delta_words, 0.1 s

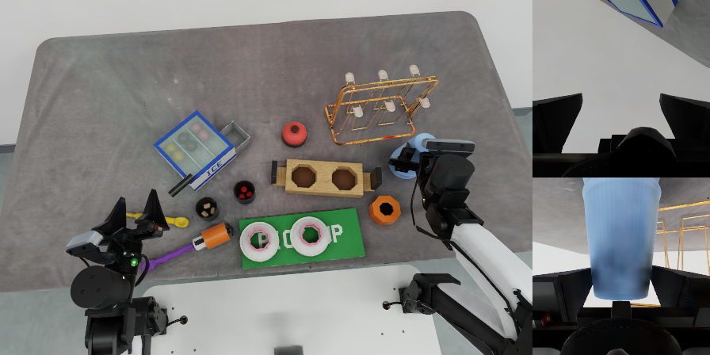R 363 691 329, 17 47 87, -98 -1 19, 63. L -262 601 176, 3 9 100, -87 50 -2, 87. Camera 796, -1 94 35, 100 1 0

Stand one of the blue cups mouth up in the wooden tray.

R left 2 up 1 tipaway 0 close 17
